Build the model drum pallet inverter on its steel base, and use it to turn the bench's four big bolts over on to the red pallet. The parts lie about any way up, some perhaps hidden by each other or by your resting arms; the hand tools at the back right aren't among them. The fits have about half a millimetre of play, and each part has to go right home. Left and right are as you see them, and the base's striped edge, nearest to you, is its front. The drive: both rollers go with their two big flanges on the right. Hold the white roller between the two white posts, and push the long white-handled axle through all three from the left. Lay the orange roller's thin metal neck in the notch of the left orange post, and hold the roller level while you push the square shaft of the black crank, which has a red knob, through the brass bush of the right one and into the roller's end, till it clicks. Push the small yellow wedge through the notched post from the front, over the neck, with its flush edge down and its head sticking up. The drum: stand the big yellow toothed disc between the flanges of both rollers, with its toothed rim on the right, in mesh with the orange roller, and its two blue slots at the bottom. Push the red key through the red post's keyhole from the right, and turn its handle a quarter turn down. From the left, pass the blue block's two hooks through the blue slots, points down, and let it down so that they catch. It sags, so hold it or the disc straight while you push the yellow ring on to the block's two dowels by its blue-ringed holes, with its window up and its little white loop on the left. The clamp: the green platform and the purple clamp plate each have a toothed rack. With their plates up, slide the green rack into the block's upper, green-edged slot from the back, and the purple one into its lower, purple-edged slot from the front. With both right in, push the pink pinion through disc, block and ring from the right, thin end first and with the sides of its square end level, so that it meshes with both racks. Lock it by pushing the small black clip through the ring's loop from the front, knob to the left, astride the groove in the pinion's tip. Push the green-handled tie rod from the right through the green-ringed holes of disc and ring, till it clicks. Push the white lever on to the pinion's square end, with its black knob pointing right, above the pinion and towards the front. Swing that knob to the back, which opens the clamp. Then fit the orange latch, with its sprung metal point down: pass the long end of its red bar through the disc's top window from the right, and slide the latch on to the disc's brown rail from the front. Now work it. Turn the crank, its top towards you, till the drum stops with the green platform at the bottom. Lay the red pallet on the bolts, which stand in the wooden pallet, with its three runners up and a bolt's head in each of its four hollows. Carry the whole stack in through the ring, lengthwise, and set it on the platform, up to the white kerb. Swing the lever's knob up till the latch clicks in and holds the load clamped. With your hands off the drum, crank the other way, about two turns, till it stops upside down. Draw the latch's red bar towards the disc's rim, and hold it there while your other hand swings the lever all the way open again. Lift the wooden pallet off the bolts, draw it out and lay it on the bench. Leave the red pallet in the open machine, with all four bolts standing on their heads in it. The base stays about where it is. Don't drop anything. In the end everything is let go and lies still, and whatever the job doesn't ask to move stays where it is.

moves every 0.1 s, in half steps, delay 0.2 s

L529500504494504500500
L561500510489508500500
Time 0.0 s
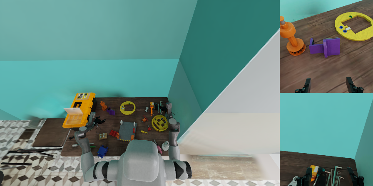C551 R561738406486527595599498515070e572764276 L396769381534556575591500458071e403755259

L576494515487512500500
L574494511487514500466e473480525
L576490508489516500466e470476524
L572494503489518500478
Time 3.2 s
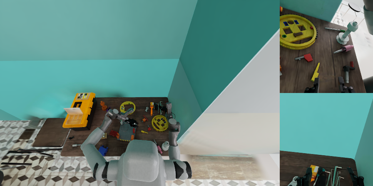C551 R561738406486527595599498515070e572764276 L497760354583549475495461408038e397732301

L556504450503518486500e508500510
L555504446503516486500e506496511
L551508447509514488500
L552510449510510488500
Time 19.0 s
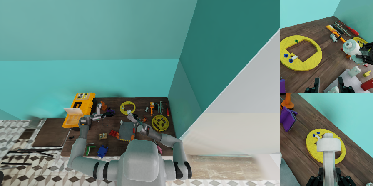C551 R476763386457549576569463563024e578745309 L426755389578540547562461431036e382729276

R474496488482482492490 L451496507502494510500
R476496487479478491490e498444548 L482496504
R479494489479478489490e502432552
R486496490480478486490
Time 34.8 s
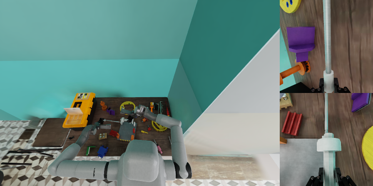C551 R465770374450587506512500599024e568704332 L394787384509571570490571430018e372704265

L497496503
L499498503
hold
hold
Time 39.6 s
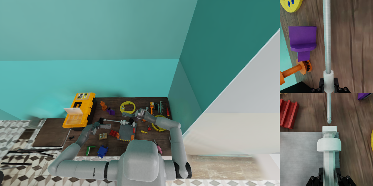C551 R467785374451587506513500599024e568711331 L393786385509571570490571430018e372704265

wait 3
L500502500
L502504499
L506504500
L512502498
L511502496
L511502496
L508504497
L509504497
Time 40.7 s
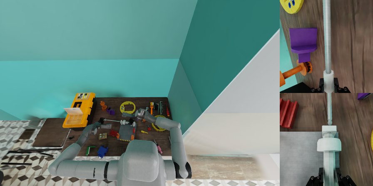C551 R467785374451587506513500599024e568711331 L395786385509570571491571430018e372705266

L509504495
L509504495
L507504495
L507504495
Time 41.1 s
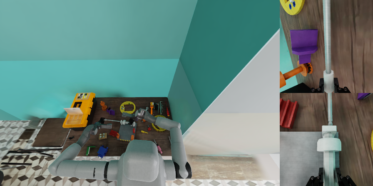C551 R467785374451587506513500599024e568711331 L396786385509570571491571431018e372705266

L509506495
L509506495
L511506496
L513506495
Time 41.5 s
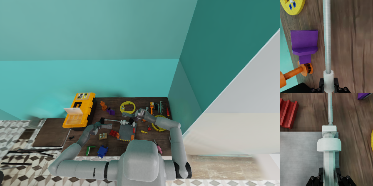C551 R467785374451587506513500599024e568711331 L396786385508570571491571431018e372705266

L515504494
L517504494
L519506493
L500500500500500500490
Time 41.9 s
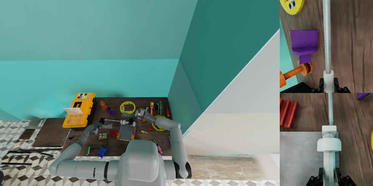C551 R467785374451587506513500599024e568711331 L396786385507570571491571430018e372705266

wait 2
L504502499
L497502499
L491502499
L489500500
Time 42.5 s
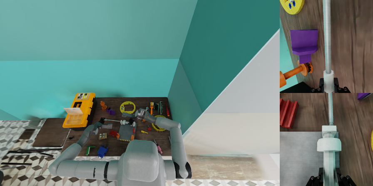C551 R467785374451587506513500599024e568711331 L396786385507570571491571430018e372705266

L491504499499502498490
L494506496
L494504496
L500504496
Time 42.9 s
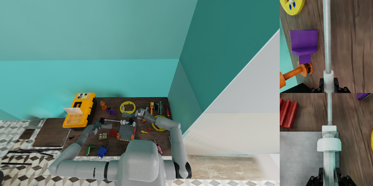C551 R467785374451587506513500599024e568711331 L395786385509570571491572431018e372705266

L502504495
L504504494
L504506494
L504506494
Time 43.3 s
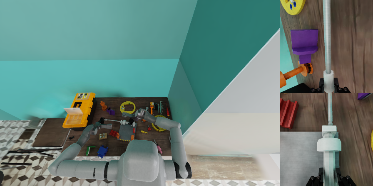C551 R467785374451587506513500599024e568711331 L396786385509570571491572431018e372705266

L504504494
L504504494
L507504495
L509504495
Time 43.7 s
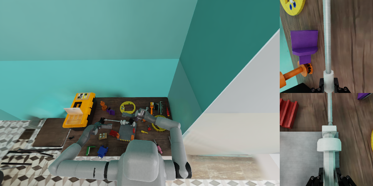C551 R467785374451587506513500599024e568711331 L396786385508570571491572431018e372705266

L511504494
L513506495
L515506494
L515506494
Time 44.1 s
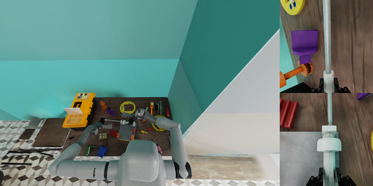C551 R467785374451587506513500599024e568711331 L396786385508570571491572431018e372705266

L517506494
L519506493
L519506493
L509504495
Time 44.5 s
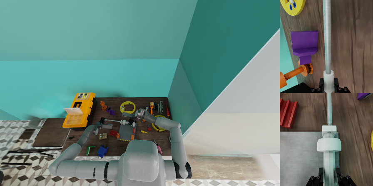C551 R467785374451587506513500599024e568711331 L399786385509570571491572431018e372705266

L507504495
L507506495
L509506495
L509504495
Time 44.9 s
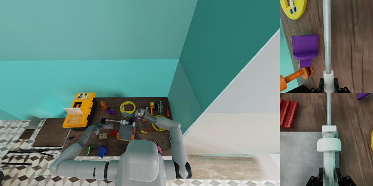C551 R467785374451587506513500599024e568711331 L400786384509570571491572431018e372705266

L507504495
L507504495
L513504495
L518504496
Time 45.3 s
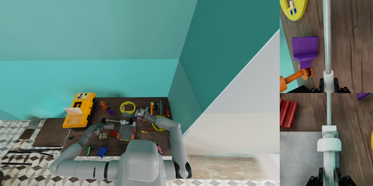C551 R467785374451587506513500599024e568711331 L401786384508570571491571431018e372705266

L519504495
L500500500500500500490
hold
hold
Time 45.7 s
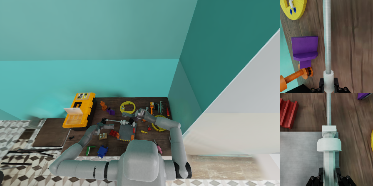C551 R467785374451587506513500599024e568711331 L401786384507570571491571431018e373706266

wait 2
L508500499
L514500497
L518500498
L523500498
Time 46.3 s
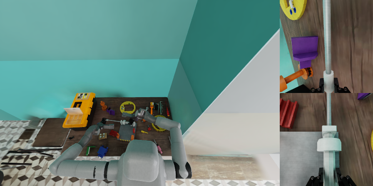C551 R467785374451587506513500599024e568711331 L401786384506570571491571431018e373706266

L526502497
L529502498
L528500496
L516500498
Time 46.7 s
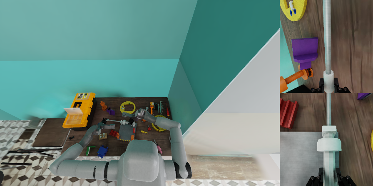C551 R467785374451587506513500599024e568711331 L405786384507570571491571431018e373706266

L516500498
L516500498
L520500497
L520500497
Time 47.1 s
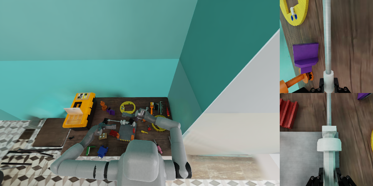C551 R467785374451587506513500599024e568711331 L406786383506570571491571431018e373707267

L520500497
L523500498
L525500497
L526500497
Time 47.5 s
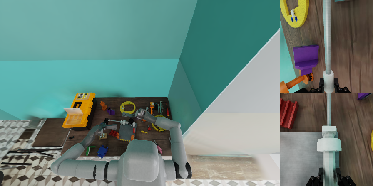C551 R467785374451587506513500599024e568711331 L408786383506570571491571431018e373708267

L531502497
L533502496
L500500500500500500490
hold
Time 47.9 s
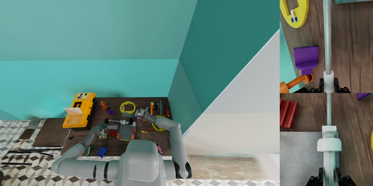C551 R467785374451587506513500599024e568711331 L409786383504570571491571431018e373708267

L504500499
L504500499
L504500499
L504500499
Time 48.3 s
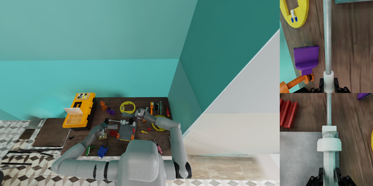C551 R467785374451587506513500599024e568711331 L409786383505570571491571431018e373708267

R499500498 L504500499
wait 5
L508500499
L514498497
L516498496
L516500498
L515500501
L513500501
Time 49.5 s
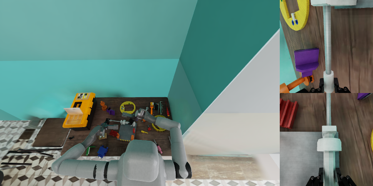C551 R467785374451587506513500599024e568711331 L411786382505570571491571430018e373709267

L515500499
L516500498
L517500500
L517500500
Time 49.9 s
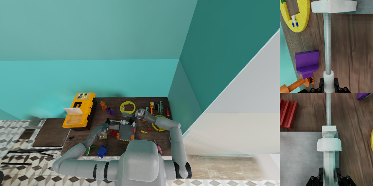C551 R467785374451587506513500599024e568711331 L414786382505570571491571431018e373710268

L519502499
L516502498
L516500498
L518500498
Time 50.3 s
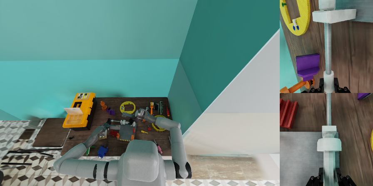C551 R467785374451587506513500599024e568711331 L416786382505570571491571431018e374711269

L516500498
L513500500
L513502500
L511502500
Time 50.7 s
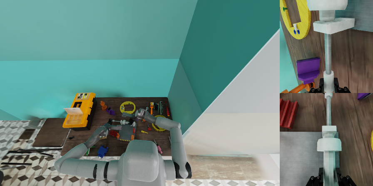C551 R467785374451587506513500599024e568711331 L420786381505570571491571431018e374712269

L511500500
L513500500
L513500500
L513500500
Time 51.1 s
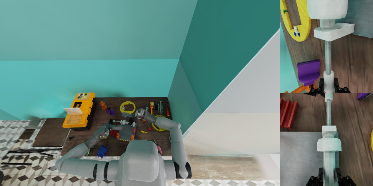C551 R467785374451587506513500599024e568711331 L422786381505570571491571431018e374713270

L513500500
L511500500
L511500500
L513500500
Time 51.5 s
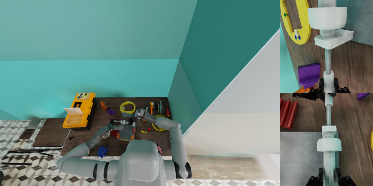C551 R467785374451587506513500599024e568711331 L425786381505570571491571431018e375714271

L511500500
L511500500
L511500500
L509500501
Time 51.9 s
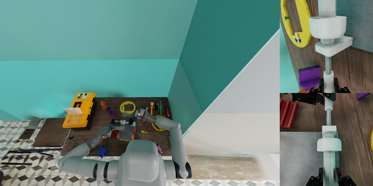C551 R467785374451587506513500599024e568711331 L428786380506570571491571431018e375716272

L511500500
L511500500
L511500500
L507500502
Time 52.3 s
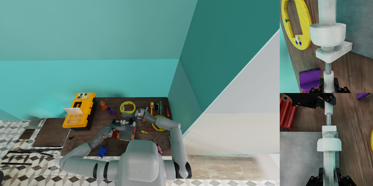C551 R467785374451587506513500599024e568711331 L431786380506570571491571431018e376717272

L509500501
L505500502
L503500501
L501500502
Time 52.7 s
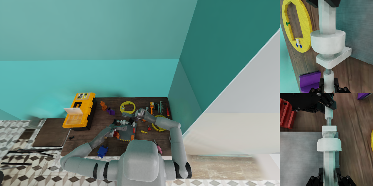C551 R467785374451587506513500599024e568711331 L433786380506570571491571430018e377718273

L501500502
L501500502
L501500502
L501500502
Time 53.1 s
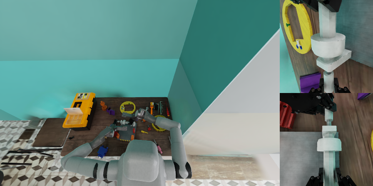C551 R467785374451587506513500599024e568711331 L434786380506570571491571431018e377719274

L503500501
L505500502
L505500502
L504500500
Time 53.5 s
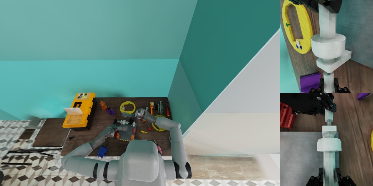C551 R467785374451587506513500599024e568711331 L434786380505570571491571430018e377719274

L504500500
L504500500
L504500500
L504500500
L504500500
L504500500
L504500500
L504500500
L506500500
L506500500
L506500500
L508500499
L510500498
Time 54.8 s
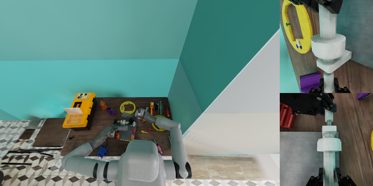C551 R467785374451587506513500599024e568711331 L434786380504570571491571430018e377720274

L513500500
L515500499
L515500499
L513500500
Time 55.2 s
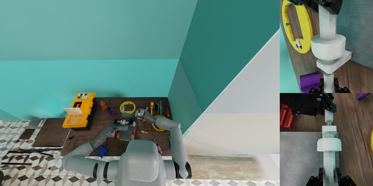C551 R467785374451587506513500599024e568711331 L434786380504570571491571430018e377720274

L513500500
L513500500
L513500500
L513500500
L513500500
L512500498
L510500498
L509502497
L509502497498502501490
L509502497
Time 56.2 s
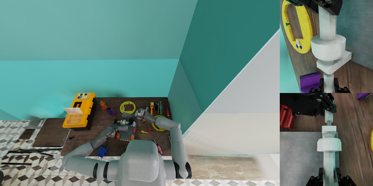C551 R467785374451587506513500599024e568711331 L435786380504570571491571430018e378720275

L509500497
L511500496
L514502497
L518502496
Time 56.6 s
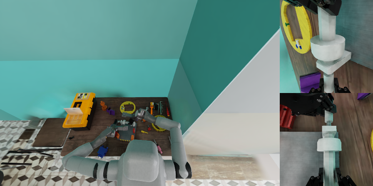C551 R467785374451587506513500599024e568711331 L435786379503570571490571430018e378720275

L518502496
L516502496
L516500496
L516500496
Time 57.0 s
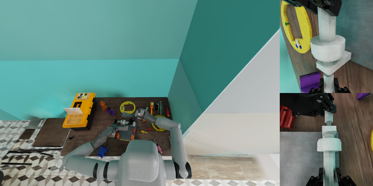C551 R467785374451587506513500599024e568711331 L435786379502570571490571430018e378721275

L516502496
L516502496
L516502496
L516502496
L514500497
L514500497
L514502497
L512502498
L512502498
L512500498
L511500496
L511502496
L512502498
L512500498
L511500496
L511500496
L512502498
L512500498
L512500498
L510500498
L510500498
L511500496
L511500496
L510500498
L510500498
L512500498
L512500498
L509500497
L510500498
L512500498
L509502497
L510502498500500500490
L510500498
L510500498
L509500497
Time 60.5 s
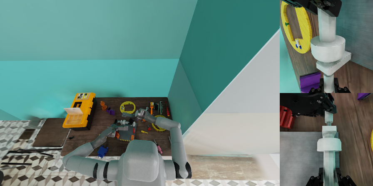C551 R467785374451587506513500599024e568711331 L435786379502570571490571430018e378721275

L509500497
L510502498
L510502498
L509500497
L509500497
L510502498
R500500500 L510502498
L509500497
L509500497
L510502498
L510502498
L509502497
L509502497
L510502498
L510500498
R500500500500502500514 L509502497
R500500500500502500512 L510502498
R500500500500500500509 L509502497
R500496504
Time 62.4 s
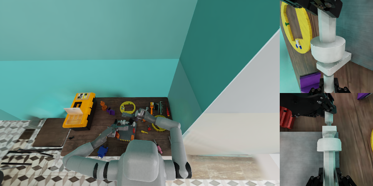C551 R467785373451587506513500599029e568711331 L436786379502570571490571430018e378721276

R500496504
R500496504
R500496504
R496482506
R492466507
R483442506
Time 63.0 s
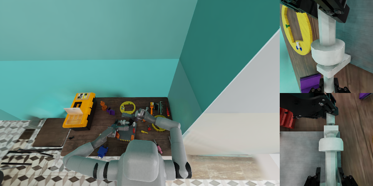C551 R467785373452587506513501599034e568710331 L436786379503570571490571430018e378721276

R477428506
R483448506
R492478507
R500496504
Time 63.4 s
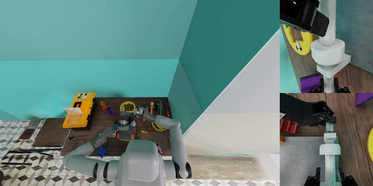C551 R464775373451587506513500599034e567707332 L436786379503570571490571430018e378721276

R500496504
R500496504
R500496504
R499496503
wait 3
L500500500
L502500499499500498490
L503500501
L503500501
L503502501
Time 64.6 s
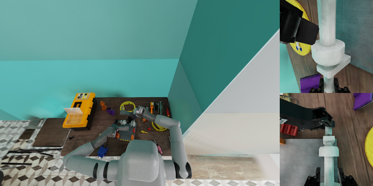C551 R464774374451587506513500599034e567706332 L437786379504571571491571430018e378721276

L504502500
hold
hold
hold
